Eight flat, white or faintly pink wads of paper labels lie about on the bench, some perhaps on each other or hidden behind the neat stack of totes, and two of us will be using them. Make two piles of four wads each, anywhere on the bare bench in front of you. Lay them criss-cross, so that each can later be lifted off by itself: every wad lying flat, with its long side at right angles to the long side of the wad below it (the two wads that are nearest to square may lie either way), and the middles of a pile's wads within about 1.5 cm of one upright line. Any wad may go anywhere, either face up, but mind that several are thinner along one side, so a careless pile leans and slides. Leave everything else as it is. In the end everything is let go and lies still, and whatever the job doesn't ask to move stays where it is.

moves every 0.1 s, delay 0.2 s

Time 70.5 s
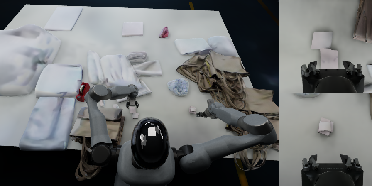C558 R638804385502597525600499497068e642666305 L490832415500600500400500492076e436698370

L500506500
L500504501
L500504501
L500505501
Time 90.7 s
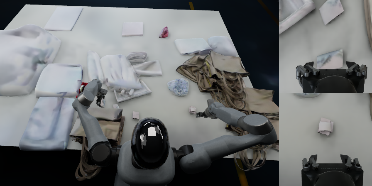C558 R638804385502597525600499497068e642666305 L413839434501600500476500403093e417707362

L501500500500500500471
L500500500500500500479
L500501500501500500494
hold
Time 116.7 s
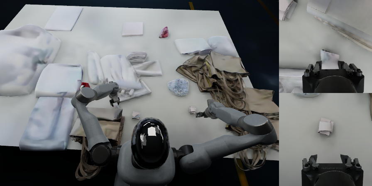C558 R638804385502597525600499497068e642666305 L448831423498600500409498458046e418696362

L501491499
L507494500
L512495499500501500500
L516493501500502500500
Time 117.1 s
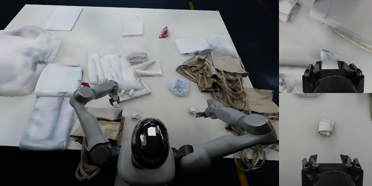C558 R638804385502597525600499497068e642666305 L448827422498600500409498458046e417693361

L516494500500503500500
L512495501
L512496500
L514497500500502500500
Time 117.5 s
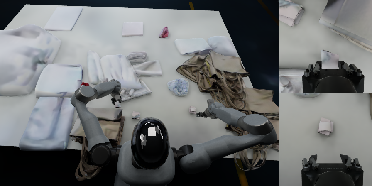C558 R638804385502597525600499497068e642666305 L454825422498600500408498461046e419692362

L517497500
L517496500500502499500
L516496499
L516497499500502500500
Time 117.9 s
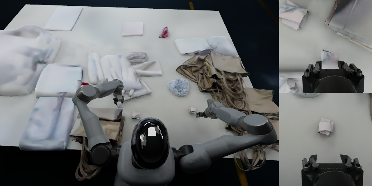C558 R638804385502597525600499497068e642666305 L460824422499600500407498463046e422692363

L516497500
L516498499501502500500
L515498498501502500500
L516498497500503500500
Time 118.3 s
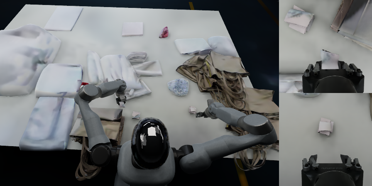C558 R638804385502597525600499497068e642666305 L465823422498600500406499465046e424691365

L517498499
L516498498500502499500e504503502
L516499498e503503502
L515500497500502500500
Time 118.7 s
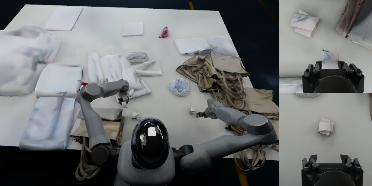C558 R638804385502597525600499497068e642666305 L472822421499600500405499468046e427691366

L515501495
L516500494500502500500
L515501493500502500500
L516501494500502500500
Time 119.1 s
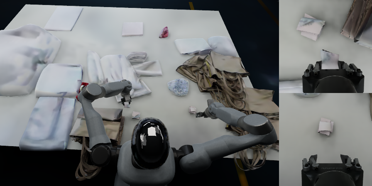C558 R638804385502597525600499497068e642666305 L477822420499600501405499470046e429691366

L515500494499502500500
L515500493499502499500
L514501494500502499500
L514502492500502500500
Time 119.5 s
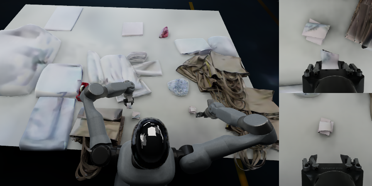C558 R638804385502597525600499497068e642666305 L482822418499600500404499472046e432691367

L515501491500503500500
L514501489
L513501490500502500500
L514501490
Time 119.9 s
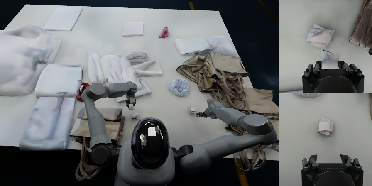C558 R638804385502597525600499497068e642666305 L487822415499600501403500475046e434691368

L513500491500502500500
L511500491500502500500
L508500494
L506500494500502500500e497503500
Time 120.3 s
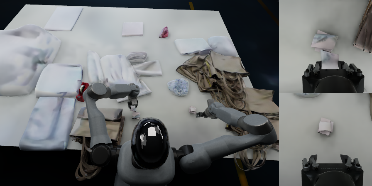C558 R638804385502597525600499497068e642666305 L492823411499600500403500477046e435691368

L505500493e496503499
L505502490
L504501491500501500500
L504501492
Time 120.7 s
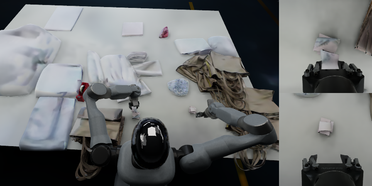C558 R638804385502597525600499497068e642666305 L494823409499600501402500479046e435691368

L504500493500501500500
L504500495
L504500496500501499500
L503500496
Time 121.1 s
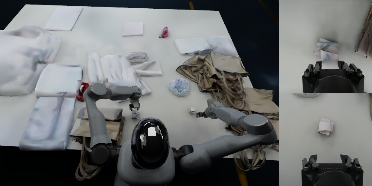C558 R638804385502597525600499497068e642666305 L495823406499600500402499480046e435691368

L503499496500501500500
L503499496
L504499496501501500500
L504500495
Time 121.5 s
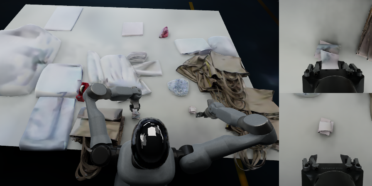C558 R638804385502597525600499497068e642666305 L496823404500600500402500480046e435691368

L504500495
L503500496500501500500
L504499496
L504499496
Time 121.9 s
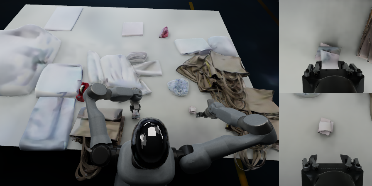C558 R638804385502597525600499497068e642666305 L496824402500600500402500481046e435691368

L503499498e497503500
L502499499e496504500
hold
hold
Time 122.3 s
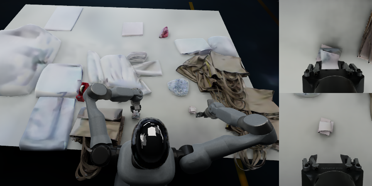C558 R638804385502597525600499497068e642666305 L498823401500600501402500482046e435691368

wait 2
L500503499
L500505500
L501505500500499499500
L501505501
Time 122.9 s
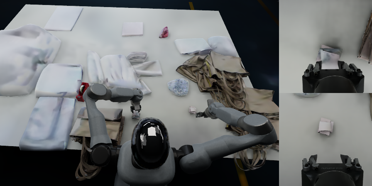C558 R638804385502597525600499497068e642666305 L497824401500600500402500482046e434692369

L501504500
L500505500
L500505501
L500506501
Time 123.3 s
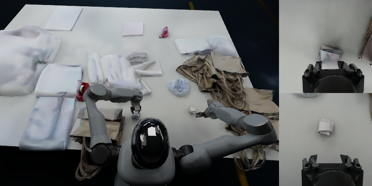C558 R638804385502597525600499497068e642666305 L498826401501600501402501481046e434694369

L500506501
L500506500
L500506500
L500504501
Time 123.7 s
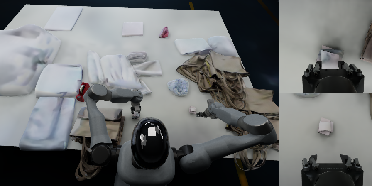C558 R638804385502597525600499497068e642666305 L498828401501600500402501481046e435695369

L499502501
hold
hold
hold
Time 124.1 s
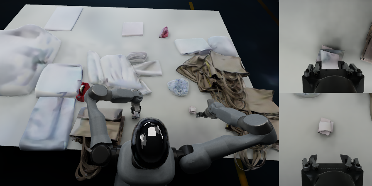C558 R638804385502597525600499497068e642666305 L498829401500600501402501481046e435695369

L500501500500499500521
L500501500500499500521
L500495500500500500516
L500488500500500500505
L500483500
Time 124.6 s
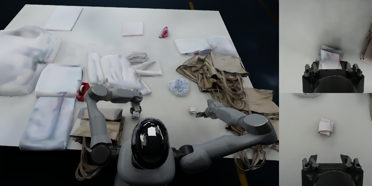C558 R638804385502597525600499497068e642666305 L498829401500600501402501481065e435695369

L501485500
L501486503
L501486505
L501484508
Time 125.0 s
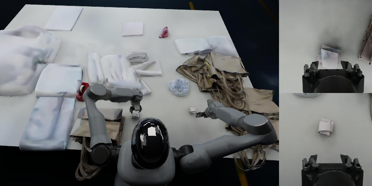C558 R638804385502597525600499497068e642666305 L498823401500600500402500481066e434692368

L501484509
L500485510
L500487508
L500487509
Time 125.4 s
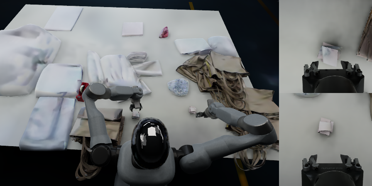C558 R638804385502597525600499497068e642666305 L498818404500600500402500481066e434689368

L501487510
L501486512
L501486512
L501486512
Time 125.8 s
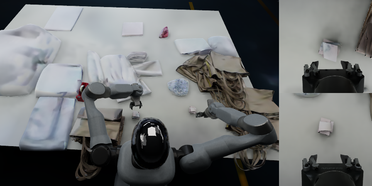C558 R638804385502597525600499497068e642666305 L498814407500600500402500481066e434688367

L501486512
L501490508
L501495504
L501498501
